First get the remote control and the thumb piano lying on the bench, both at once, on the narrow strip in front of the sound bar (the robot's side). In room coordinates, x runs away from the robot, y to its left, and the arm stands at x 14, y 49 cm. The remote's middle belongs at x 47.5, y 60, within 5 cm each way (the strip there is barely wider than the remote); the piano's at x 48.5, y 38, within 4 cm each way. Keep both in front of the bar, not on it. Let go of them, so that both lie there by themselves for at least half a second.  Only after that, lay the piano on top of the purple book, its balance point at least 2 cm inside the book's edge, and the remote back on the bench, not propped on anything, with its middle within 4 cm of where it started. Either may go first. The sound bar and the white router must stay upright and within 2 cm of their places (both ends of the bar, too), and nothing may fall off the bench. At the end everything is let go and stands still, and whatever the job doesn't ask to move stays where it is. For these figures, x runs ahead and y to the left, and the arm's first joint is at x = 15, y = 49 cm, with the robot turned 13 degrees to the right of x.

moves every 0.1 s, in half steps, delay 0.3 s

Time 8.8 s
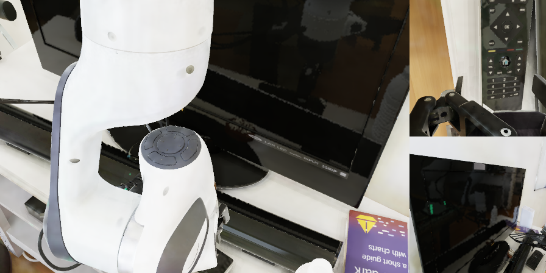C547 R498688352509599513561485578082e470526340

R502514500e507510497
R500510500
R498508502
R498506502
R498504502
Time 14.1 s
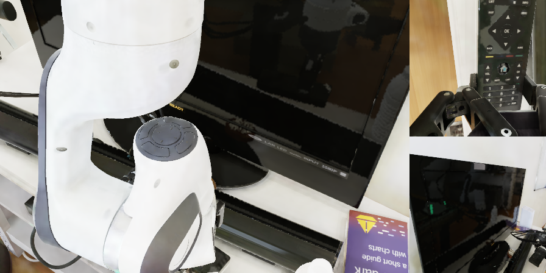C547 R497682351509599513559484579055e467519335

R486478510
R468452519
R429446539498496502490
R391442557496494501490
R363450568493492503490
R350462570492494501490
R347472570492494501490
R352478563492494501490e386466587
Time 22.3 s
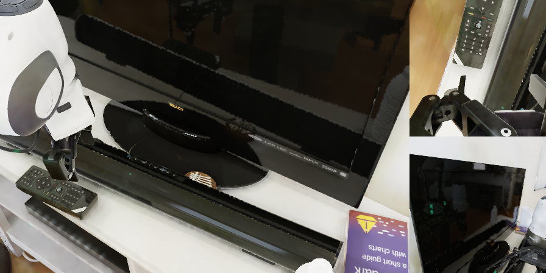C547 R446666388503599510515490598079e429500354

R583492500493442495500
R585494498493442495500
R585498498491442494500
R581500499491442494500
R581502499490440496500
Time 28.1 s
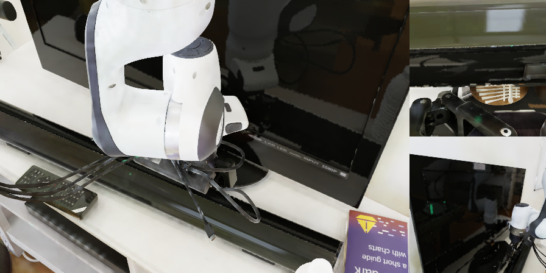C547 R497690392503600504412501548086e469528343

R500496502500500500460
R500496502500500500460
R500496500500500500460
R498496500
R498496500
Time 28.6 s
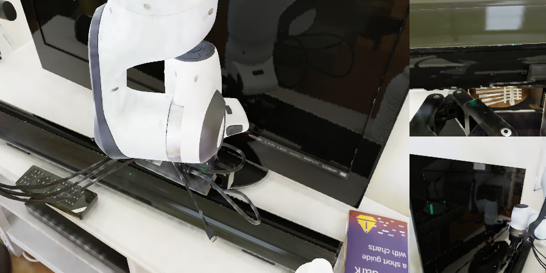C547 R497691392503600504412501548070e470529343

R498496500
R498496500
R500480502
R503462505
R504436503
R505414495
R501426484
R494446475495498503490
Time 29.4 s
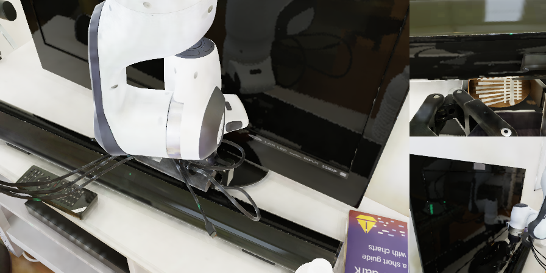C547 R497689395504600506412500548070e469528342

R488470472493498503490
R486486473495498505490e487478494
R486492477495498505490
R489492480495498503490
R492490485
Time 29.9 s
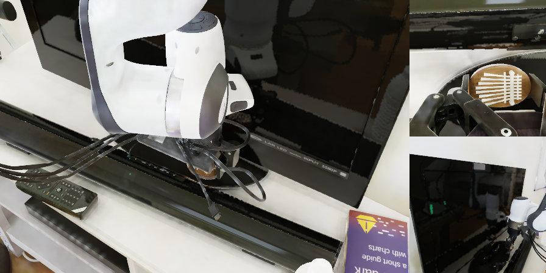C547 R499680396504600506413501549070e467522339

R498490489
R501494492
R503498496
hold
R502504500
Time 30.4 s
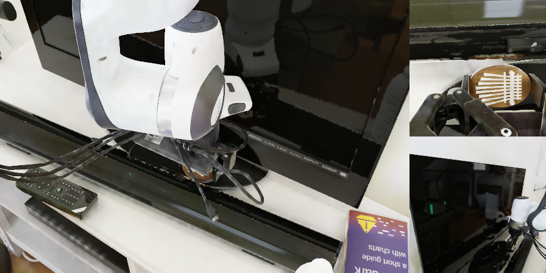C547 R497679393503600505412500548070e466520338

R502504502
R501502504
R501502504
R502502502
R504502503
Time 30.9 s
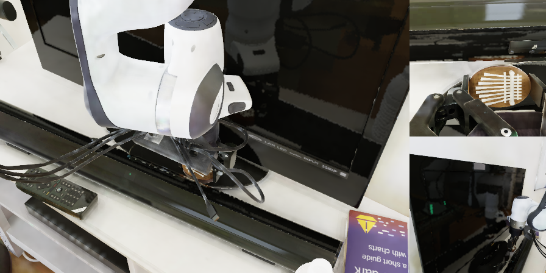C547 R497679393503600504412501548070e466520339

R504502503
R504502503
R503502505
R503502505
R501502504
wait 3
R500472502
R500442502
R494396497
R490358486
R465372454489502502490
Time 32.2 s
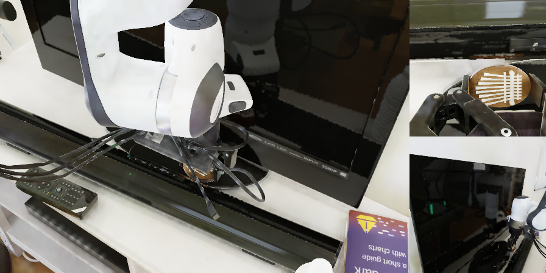C547 R498678394503600505413500549070e465518338

R500500500500500500490
R500500500
R504512499
R504510499
R504508501
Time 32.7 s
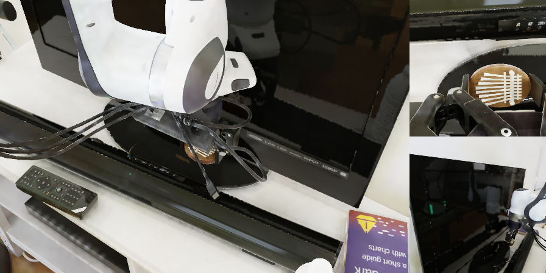C547 R499669396503600506413500550070e462513335

R506506501
R504504501
R504504501
R496500487
R488494474
R479474468
R472454463
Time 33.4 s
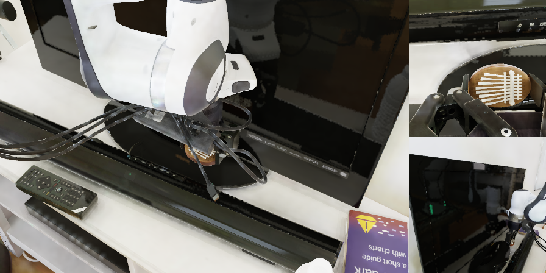C547 R499670396503600505413500550070e462514335

R463434455498502500490
R454420450
R438430435490506500490
R424448420483512503490
R415464413479514505490
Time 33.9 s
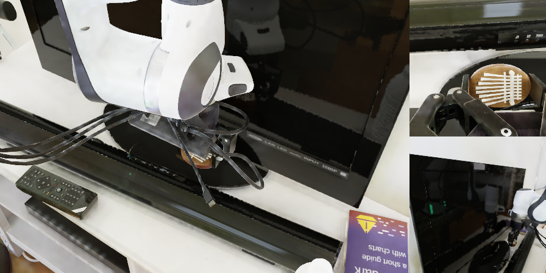C547 R496666392503600506413499550070e460510332

R411474412477518504490
R411478412475520504490
R413480413475522504490
R431480430479518503490
R439500437482516501490
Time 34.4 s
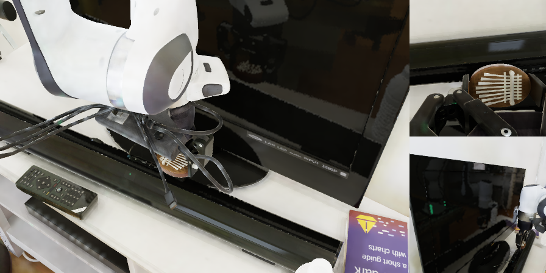C547 R484662380500600497416502555070e452502330

R445522440482516501490
R445542438482514501490
R459564453486510500490
R472582471490508500490
R484592487496506499490
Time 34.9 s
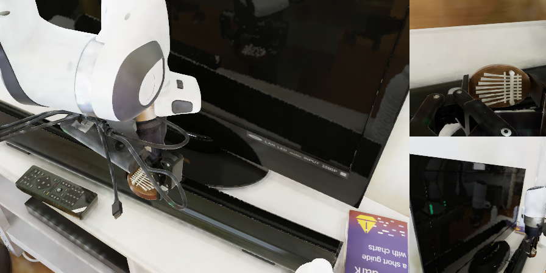C547 R473665370497599487421506561070e449501332

R494580501e548562555
R499574506
R501566508
R501558508
R501548506
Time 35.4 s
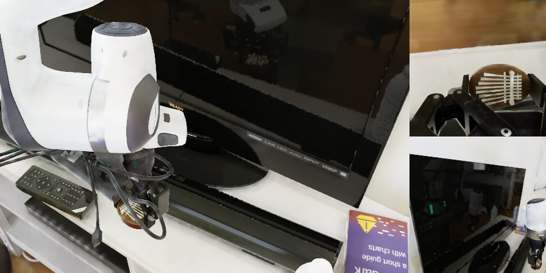C547 R469678365496598483422508562070e456509339

R499540504
R499532504
R499528504
R499524504
R497518504
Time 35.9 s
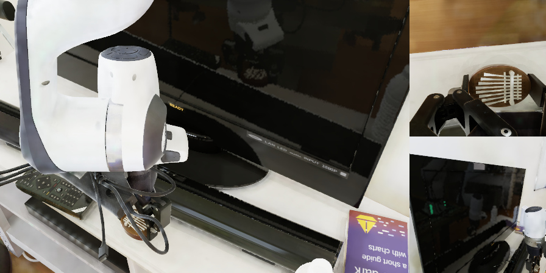C547 R469687366497598483422508562070e460517345

R497516504
R495518503
R495516503
R496512501
R495506503
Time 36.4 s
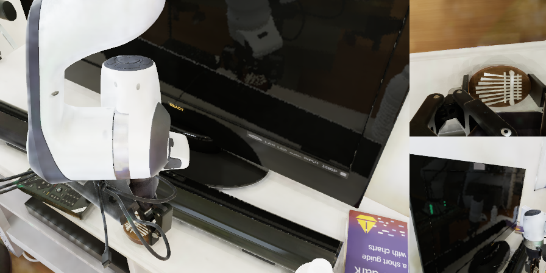C547 R470690366497598483422508562070e462520347

R496502501500504500518
R496500501500504500518
R496500501500504500518
R496500501500502500512
R496500501
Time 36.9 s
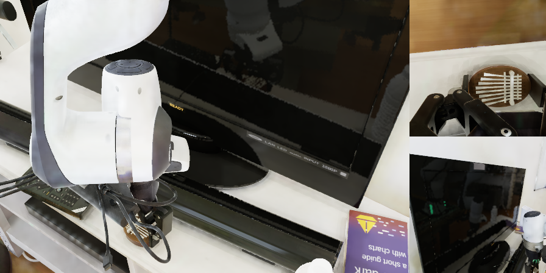C547 R470692366497598482422509562076e462522348

R496500501
R496500501
R496500501
hold
hold
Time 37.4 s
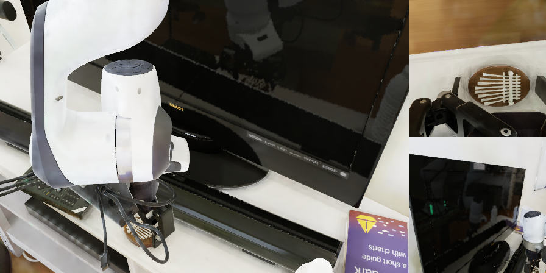C547 R470692366497598482423509563088e462522349

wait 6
R500484498
R498470498
R502454498511498498500
R507438495519494493500
R509424495530490491500
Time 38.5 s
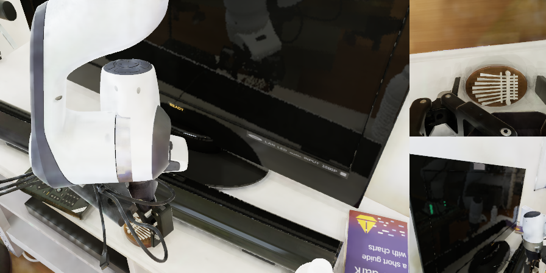C547 R469692367496598483423508563088e462521349

R510418491536488488500
R505434495526492490500e402482599
R502454502515494492500e416490589
R500474512507496493500
R500488512503496494500
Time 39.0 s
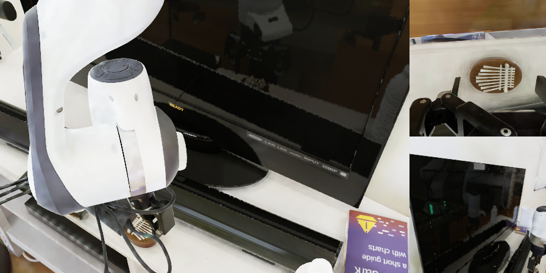C547 R470683365499600500420499560088e457517351

R506494501
R513494492
R515494492
R513494494
R509496497
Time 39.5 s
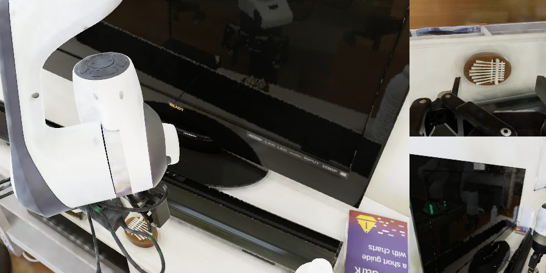C547 R469680367501600502420500559088e449516359

R502496500
hold
hold
hold
hold
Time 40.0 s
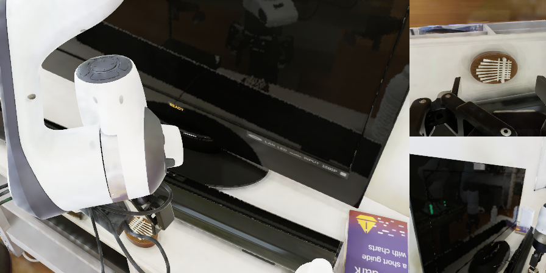C547 R470680367502600503419500559088e449516359

hold
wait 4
R502522500
R500544500
R498558498
R494568497
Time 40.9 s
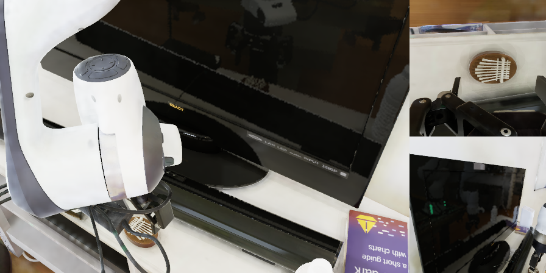C547 R470680367503600503419500559088e448518361

R498568498
R504564501e516564535
R508552501e519550521
R503542505
R499530508
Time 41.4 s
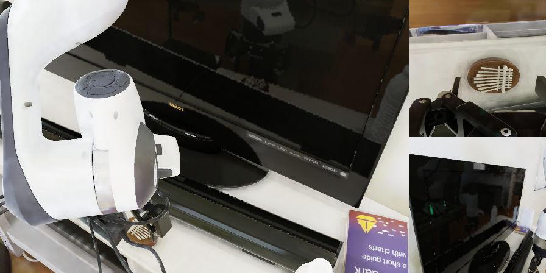C547 R470687366503600503420501559088e448524367

R499524508
R499520508
R499518508
R499518508
R499518508
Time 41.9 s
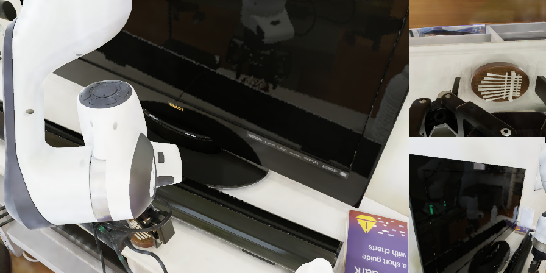C547 R471690366504600502419502559088e449528369

R499516506502500502460
R499512504502500502460
R500508502500500500460
R500502500500500500460
R500500500500500500460e500498498
R498500500500500500460
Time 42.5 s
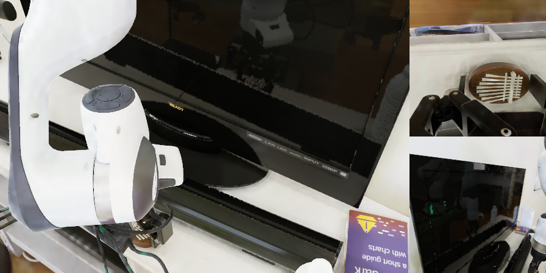C547 R470692367503600503419500559074e450530369

R498500500500500500460
hold
hold
hold
hold
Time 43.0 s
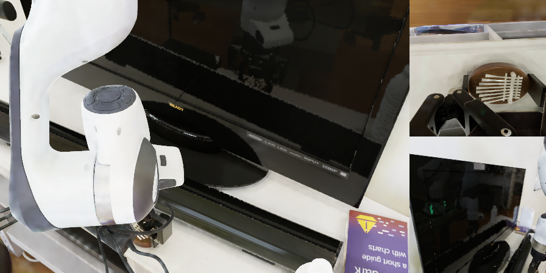C547 R471692367503600503419500559070e450528368

R496484497
R495466495
R495438495
R495412495
R495416493e493396420
R495430491e491412432
R494450489
R490466488
R488476488494498501490
R490480488494498499490
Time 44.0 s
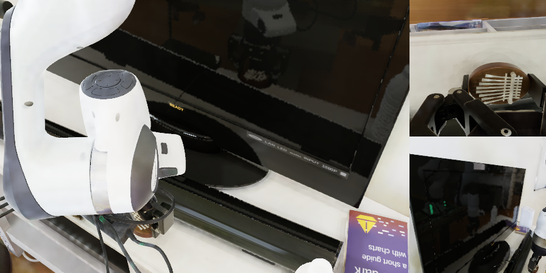C547 R472684368503600505419499559070e451521362

R495482491
R499484494
R501490496
R503494496
hold
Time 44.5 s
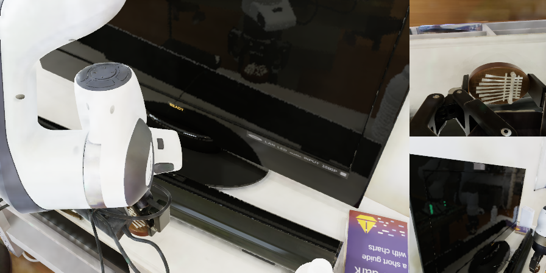C547 R470682367502600503419500559070e450518359

hold
R500504502
R500504502
R500506502
R500506500
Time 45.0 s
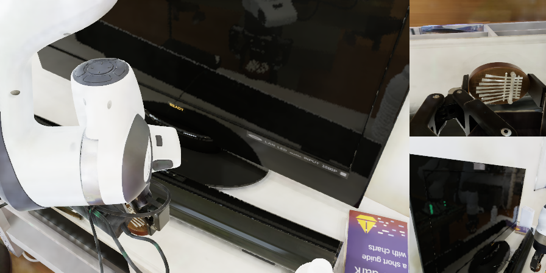C547 R470680366503600503419501558070e449516359

R500506500e509504495
R500506500e509504495
R500506500
R500504500
R500504500
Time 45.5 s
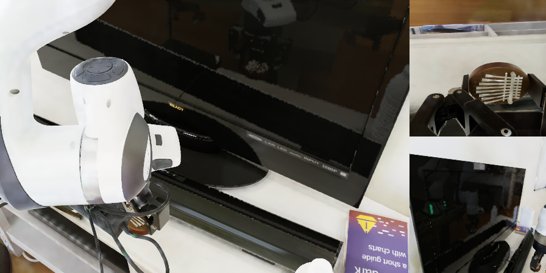C547 R470680366503600503419501559070e448516359

hold
hold
hold
hold
hold
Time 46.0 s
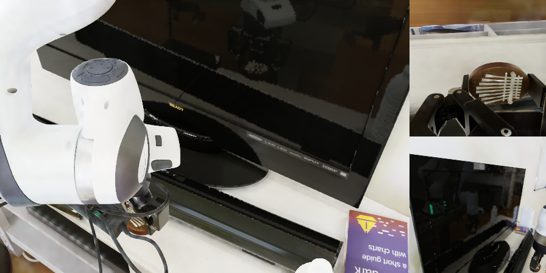C547 R470681366503600503419501559070e449516359

hold
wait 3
R504468499
R507438495
R517396493
R530360489
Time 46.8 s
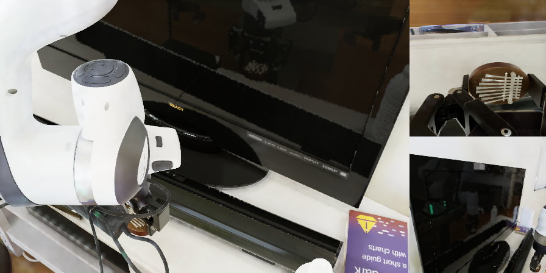C547 R470681366503600502419501559070e450514354

R558362481503512496490e461382297
R582376471501524496490e449404333
R570406469499524496490e448432388
R571440473499526496490
R570470483500530498490
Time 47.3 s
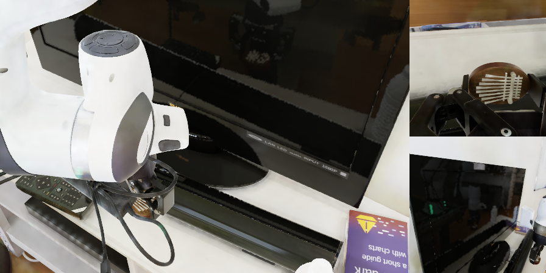C547 R476667367501600503422499563070e450503335

R570488493500532500490
R587494500500534498490
R598498506502536498490
R600502508502536498490
R602506511504538501490
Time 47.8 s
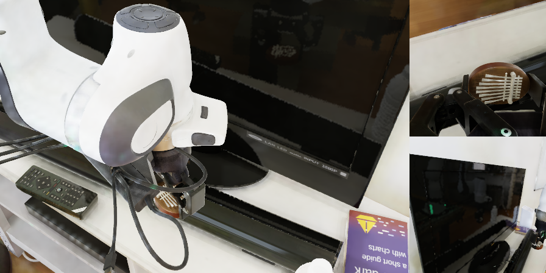C547 R489659361503600501436501577070e447498323

R606508511504540501490
R602510511504540501490
R606510509502542500490
R606510509502544500490
R604510507502542498490
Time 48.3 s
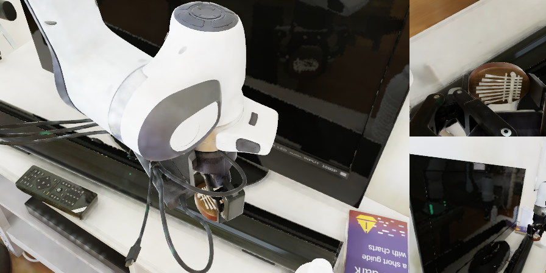C547 R506658360503600501453501588070e451500321

R607510502502544498490
R608512494500544498490
R605512491500542500490
R607512489500542500490
R609512488500544498490
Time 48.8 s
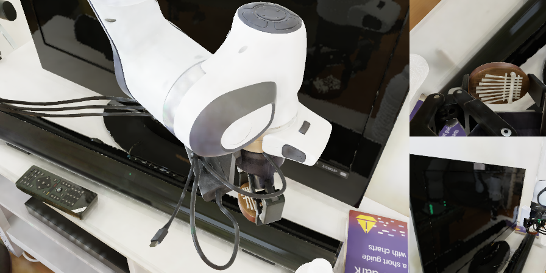C547 R522658359504600501476500597070e457505320

R604512485500542498490
R605512481500544498490
R605514477500544500490
R603512479498542500490
R606512475498542498490e540552517
